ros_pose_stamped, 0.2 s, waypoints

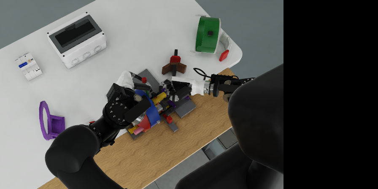R 408 -74 98, -4 89 46, 100 6 -4, 19, tips -110 117 151, -123 162 166, -106 114 121, -122 112 104, -143 110 95. L 446 -26 203, 3 -89 -45, 92 20 -33, 15, tips 48 118 186, 51 170 197, 52 125 145, 71 130 131, 93 133 126. Camera 27 244 1173, 36 -22 -91, -52 -85 0
right_pose: {position: {x: 0.4078, y: -0.0744, z: 0.0984}, orientation: {x: -0.369, y: -0.369, z: -0.578, w: 0.627}}
right_gripper: {position: 0.0192}
right_thumb: {thumb_x: -0.1100, thumb_y: 0.1167, thumb_z: 0.1507}
right_index: {index_x: -0.1234, index_y: 0.1619, index_z: 0.1655}
right_middle: {middle_x: -0.1063, middle_y: 0.1140, middle_z: 0.1211}
right_ring: {ring_x: -0.1220, ring_y: 0.1121, ring_z: 0.1041}
right_little: {little_x: -0.1433, little_y: 0.1100, little_z: 0.0952}
left_pose: {position: {x: 0.4459, y: -0.0260, z: 0.2032}, orientation: {x: 0.463, y: 0.713, z: -0.430, w: 0.304}}
left_gripper: {position: 0.0146}
left_thumb: {thumb_x: 0.0484, thumb_y: 0.1182, thumb_z: 0.1860}
left_index: {index_x: 0.0514, index_y: 0.1695, index_z: 0.1967}
left_middle: {middle_x: 0.0524, middle_y: 0.1248, middle_z: 0.1447}
left_ring: {ring_x: 0.0706, ring_y: 0.1296, ring_z: 0.1312}
left_little: {little_x: 0.0927, little_y: 0.1331, little_z: 0.1257}

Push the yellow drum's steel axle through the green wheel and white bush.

right_pose: {position: {x: 0.4073, y: -0.0736, z: 0.1014}, orientation: {x: -0.364, y: -0.369, z: -0.580, w: 0.629}}
right_gripper: {position: 0.0143}
right_thumb: {thumb_x: -0.1100, thumb_y: 0.1168, thumb_z: 0.1506}
right_index: {index_x: -0.1233, index_y: 0.1615, index_z: 0.1656}
left_pose: {position: {x: 0.4459, y: -0.0282, z: 0.2042}, orientation: {x: 0.464, y: 0.711, z: -0.433, w: 0.304}}
left_gripper: {position: 0.0000}
left_thumb: {thumb_x: 0.0483, thumb_y: 0.1177, thumb_z: 0.1861}
left_index: {index_x: 0.0514, index_y: 0.1693, index_z: 0.1966}
